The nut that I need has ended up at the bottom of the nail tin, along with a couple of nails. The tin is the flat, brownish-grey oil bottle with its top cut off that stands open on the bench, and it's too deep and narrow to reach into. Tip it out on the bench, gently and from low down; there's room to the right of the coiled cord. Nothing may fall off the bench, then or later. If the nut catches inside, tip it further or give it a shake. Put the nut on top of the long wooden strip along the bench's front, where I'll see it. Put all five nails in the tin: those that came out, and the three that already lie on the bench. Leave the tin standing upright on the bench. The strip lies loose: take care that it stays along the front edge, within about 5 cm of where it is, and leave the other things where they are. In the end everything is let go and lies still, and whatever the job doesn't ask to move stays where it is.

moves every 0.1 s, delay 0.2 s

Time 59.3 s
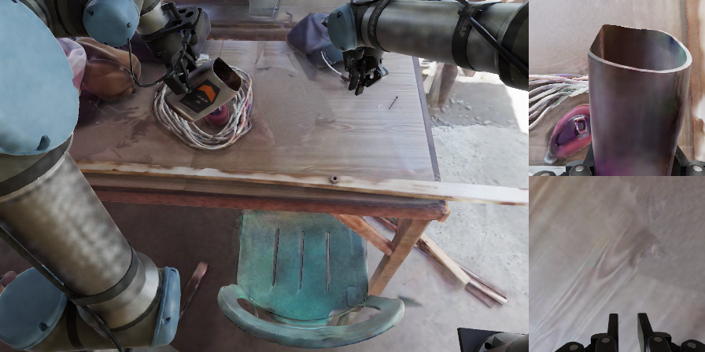C555 R556672435491599493437500577019 L454649417527596497490500401057

R565538520506479494500
R547531514505485496500
R531523509503490497500
R512511503501497499500
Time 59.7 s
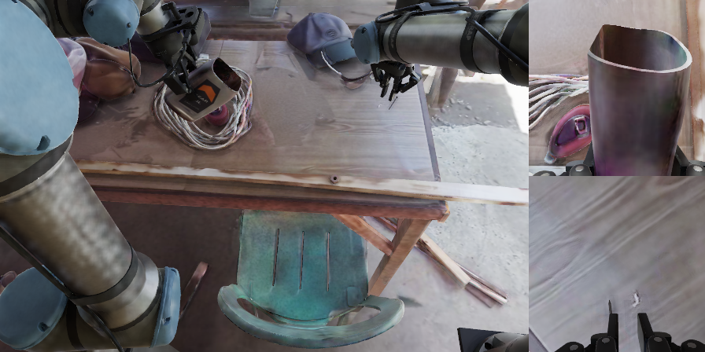C555 R579685442499600499419500558019 L454649417527596497490500401057

R506505501
hold
hold
hold
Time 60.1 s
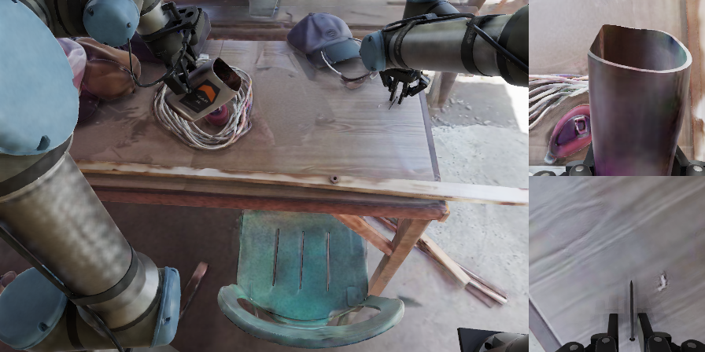C555 R582688443500600500417500556019 L454649417527596497490500401057

hold
R500501500500500501493
R499501501500500501493
R498502501500500500494
R498502501
R499502500
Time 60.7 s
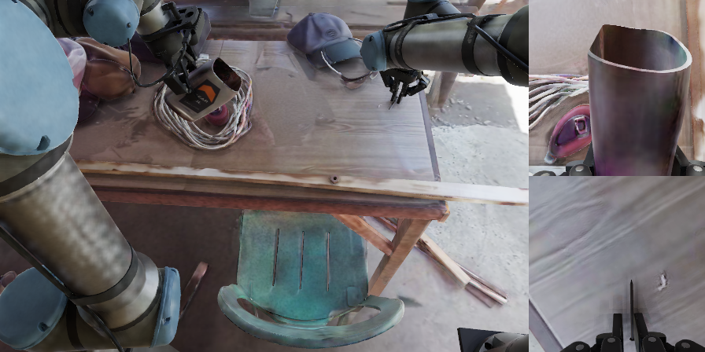C555 R582688443499600500417500556012 L454649417527596497490500401057

R499502500
R499502500
R499502500
hold
R500502500
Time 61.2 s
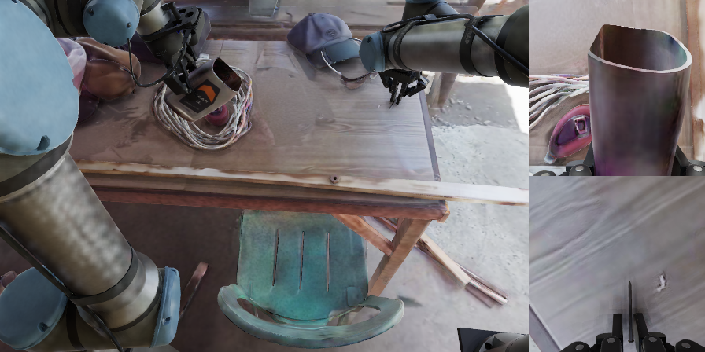C555 R581689443500600500417500556013 L454649417527596497490500401057

hold
R500502500
hold
R500502500
hold
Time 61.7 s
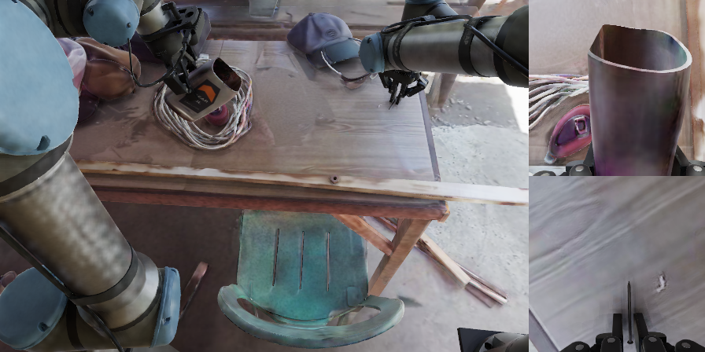C555 R581689443500600500417500556013 L454649417527596497490500401057

R500500500
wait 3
R500500500500500500487
R500501500500500500487
R500501500500500500488
hold
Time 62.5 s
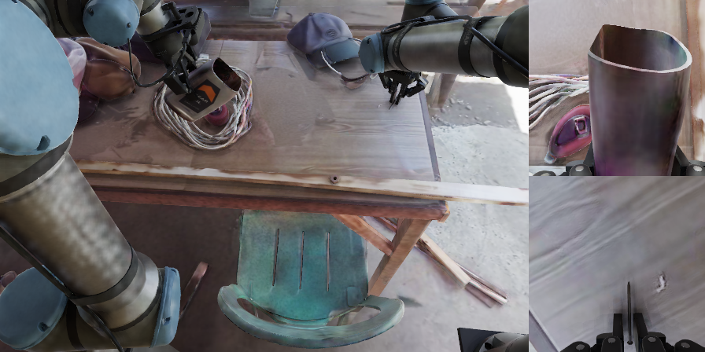C555 R581689443500600500417500556001 L454649417527596497490500401057

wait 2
R500498499
R500495499
R495483498499502500498
R491472497499503501498
R470461492498510503498
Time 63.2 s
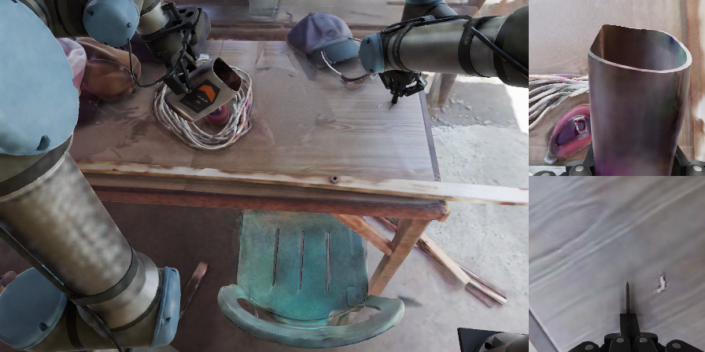C555 R581689443500600499417501556001 L454649417527596497490500401057

R454459485496515505498
R437456480495521506498
R433456478494522507498
R430456477494523507498
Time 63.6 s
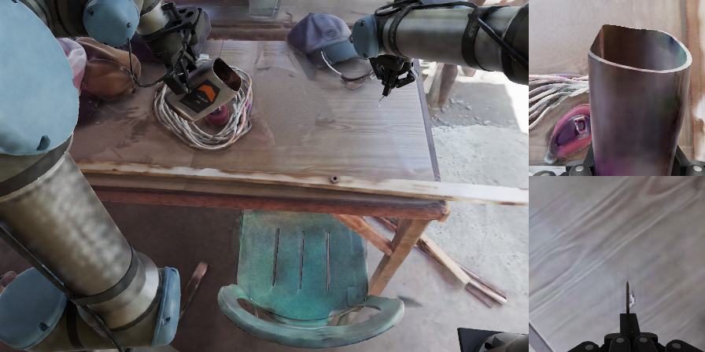C555 R570677439496600496426500567001 L454649417527596497490500401057

R429456477494523508498
R430456477496523508498
R429456477496523509498
R430456477497523509498
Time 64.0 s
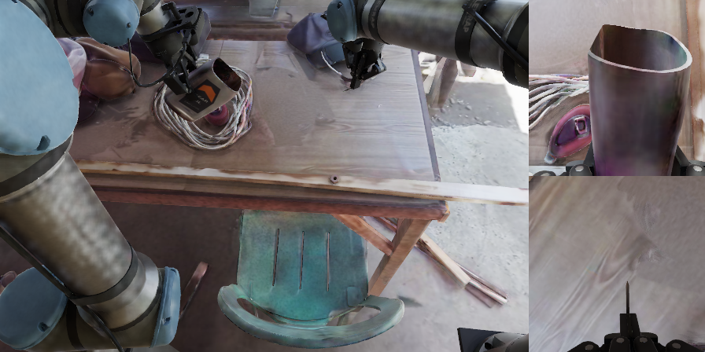C555 R542660430484598490451500587001 L454649417527596497490500401057

R430457477497523509498
R429461477498523509498
R430467476498523510498
R430479478499523510498
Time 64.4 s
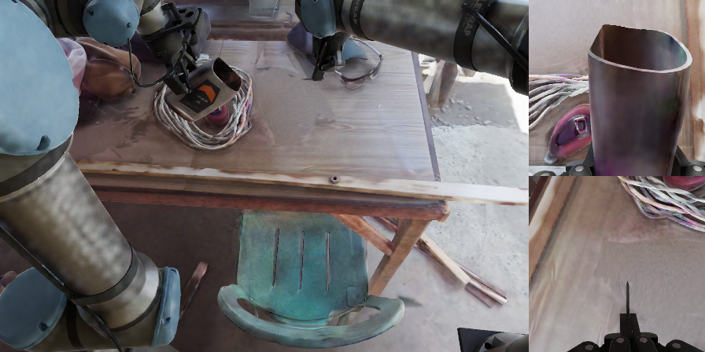C555 R516646422471595493478500598001 L454649417527596497490500401057

R431487478500522510498
R435496485500517507498
R439499490500511505498
R447501499500505502498
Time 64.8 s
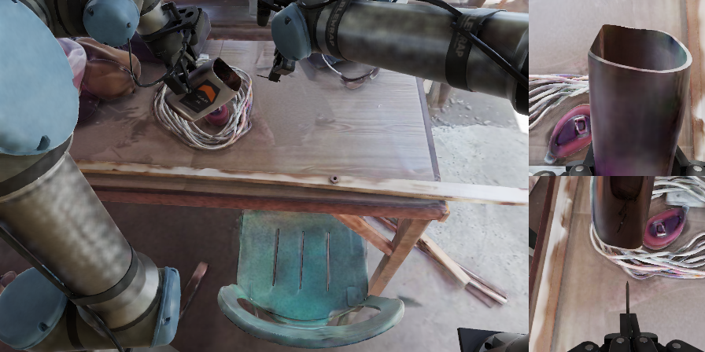C555 R491641414459591502505500600001 L454649417527596497490500401057

R452503502
R469501504
R481502502
R494500500
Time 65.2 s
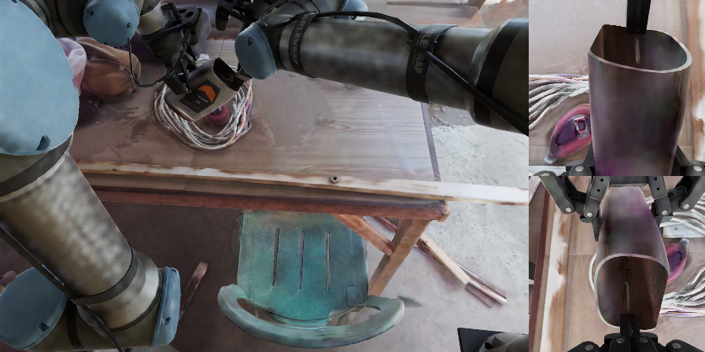C555 R474641414458591504509500600001 L454649417527596497490500401057

R496500500
hold
hold
hold
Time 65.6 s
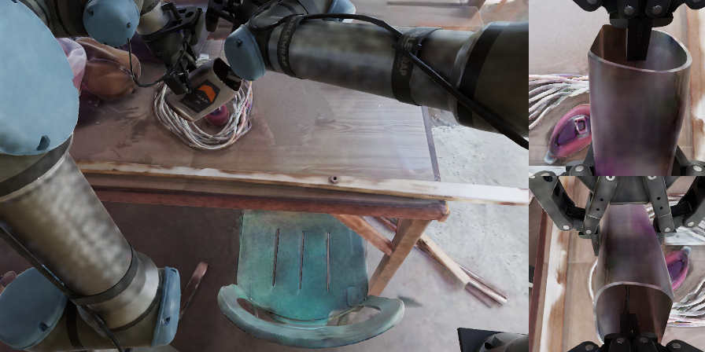C555 R472642414458591504510500600001 L454649417527596497490500401057

hold
R500499500500500500514
R501499500500500500508
R511498499500500500508
R521498498
R544493494500502500500
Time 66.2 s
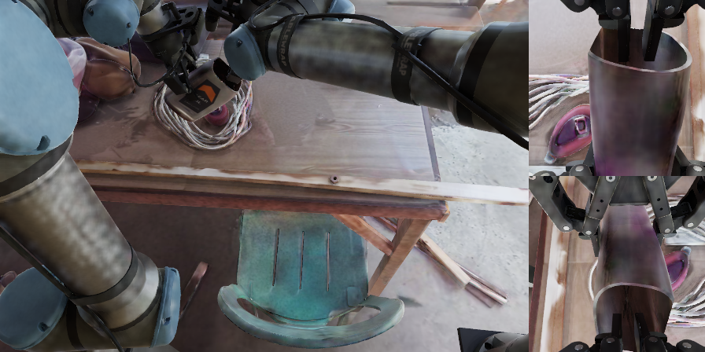C555 R473642414458591504509500600009 L454649417527596497490500401057

R559489492501505500500
R573483487501510500500 L497499500500498499490
R574481486501514501500 L493497500500496497490
R575478484500517501500 L478493501500488491490
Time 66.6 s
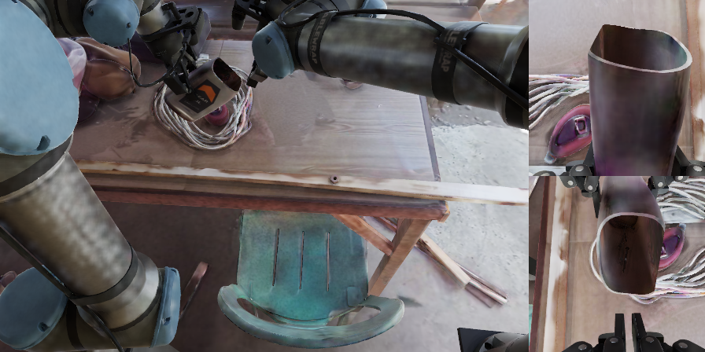C555 R491639412459591506515500599009 L454649417527596497490500400057

R574479484500518501500 L466489502500481486490
R573478483500518500500 L453491502501474481490
R573479483500518500500 L451495502503472480490
R572479483500518500500 L447498503506471480490
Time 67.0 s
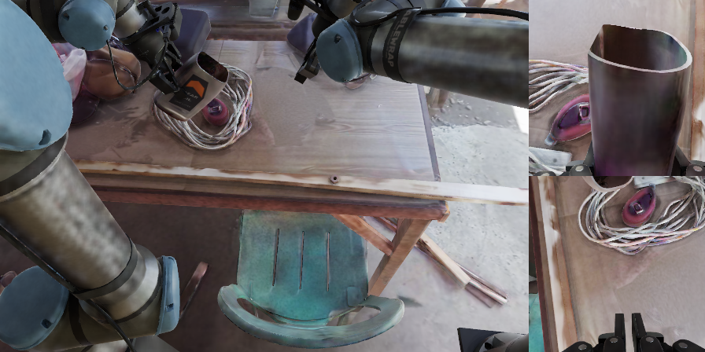C555 R518632406461591515536500593009 L443646418541591504510499401057

R571480483500518500500 L447498503507471480490
R555485486500513500500 L447498503509471481490
R540489490500509500500 L447498503510471481490
R519495495500504500500 L447498504512471483490
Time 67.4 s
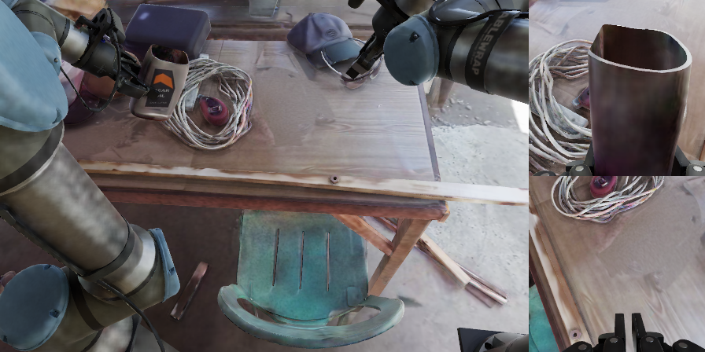C555 R543625400465591523555500583009 L424646419557577529545500411057

R509497498 L446499504513471483490
L446504504515471485490
L445508503516471486490
L451519502515474489490
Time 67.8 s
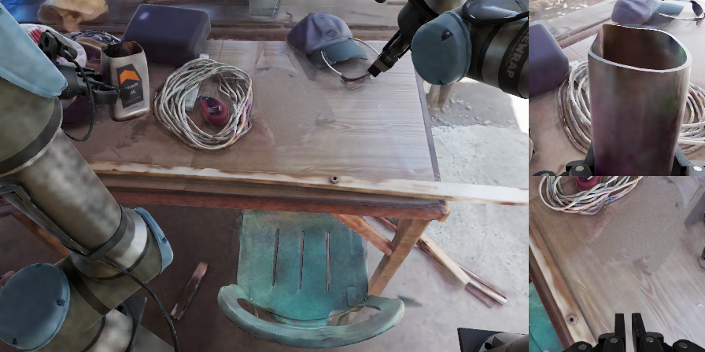C555 R547623399466591524558500582009 L405645420555557561574500433057

L457525502514477491490
L474534501509486495490
L485536500505492497490
L496538500
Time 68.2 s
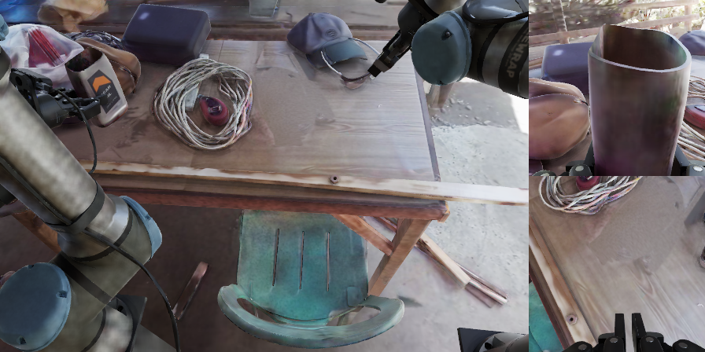C555 R547623399466591524558500582009 L390653421539539583590501457057

L498536500
L500530500
L500525500
L500514500
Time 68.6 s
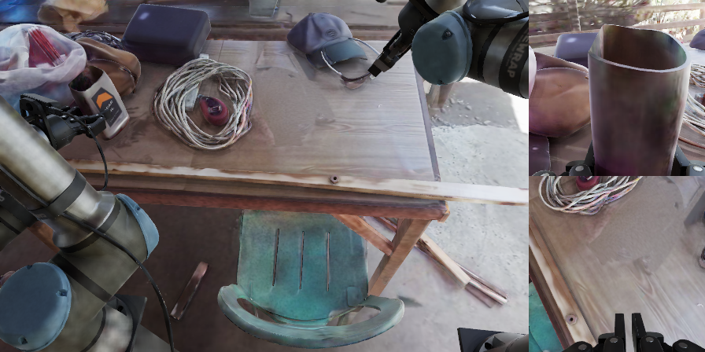C555 R547623399466591524558500582009 L389666421538538584591500459057

L500509500
L500502500
hold
hold
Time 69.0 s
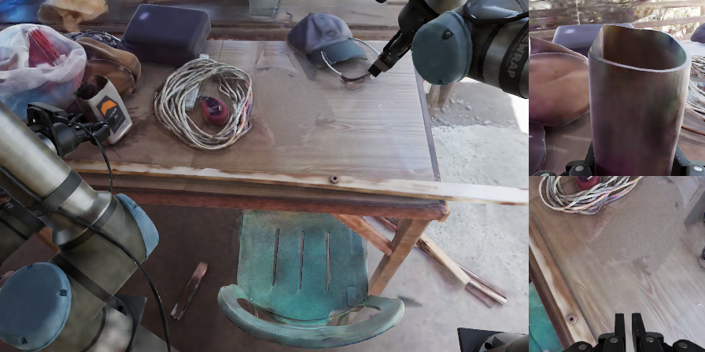C555 R547623399466591524558500582009 L389670421538537585591501459057

hold
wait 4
L499501500500500500531
L499501500500500500531
L500501500499500500531
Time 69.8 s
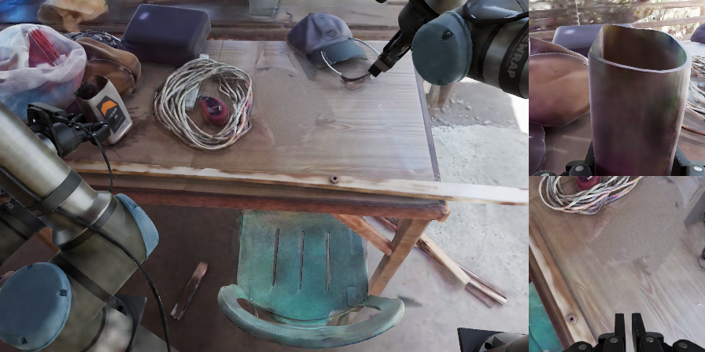C555 R547623399466591524558500582009 L389670421538537585591501459057

L500501499499500499524
L498497496499500500512
L496492492498500501500
L492481482495500503500
